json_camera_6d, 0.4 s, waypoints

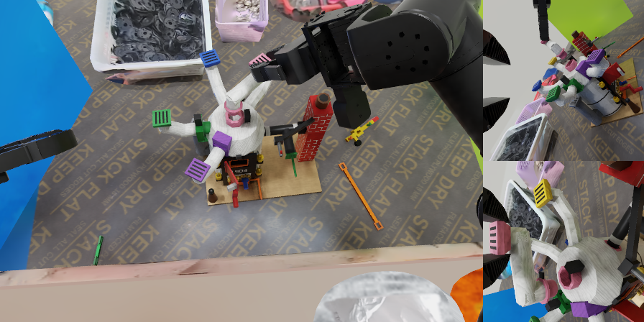R 42 -179 674, -49 -13 86, -73 60 -32, 36. L -278 -35 568, 66 -36 66, -72 -5 69, 38. Camera 873, 0 -42 -91
{"right": {"position": [0.042, -0.179, 0.674], "rotation": [0.474, 0.789, 0.390, -0.734, 0.599, -0.320], "gripper": 0.036}, "left": {"position": [-0.278, -0.035, 0.568], "rotation": [0.219, 0.931, 0.293, -0.719, -0.049, 0.694], "gripper": 0.038}}

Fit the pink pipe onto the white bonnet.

{"right": {"position": [0.042, -0.179, 0.686], "rotation": [0.487, 0.768, 0.416, -0.721, 0.622, -0.304], "gripper": 0.000}, "left": {"position": [-0.278, -0.036, 0.567], "rotation": [0.219, 0.931, 0.292, -0.718, -0.049, 0.694], "gripper": 0.039}}
